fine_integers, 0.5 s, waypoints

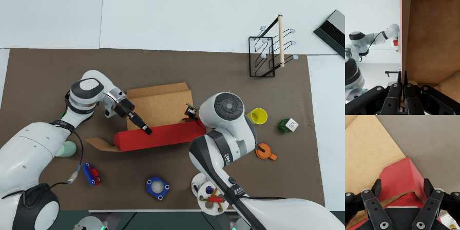R 546 -118 140, 3 4 -100, -47 -88 -5, 74. L 495 91 167, -67 -74 -1, 0 1 -100, 4. Camera 458 11 882, 15 -2 -99, 1 -100 2
54609,-11800,14021,-30052,7521,-296,7391,49515,9080,16681,-6935,-17957,17834,405

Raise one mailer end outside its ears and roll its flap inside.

54058,-12250,14423,-30252,7456,-443,7432,49624,8883,16505,-7036,-17923,17771,26
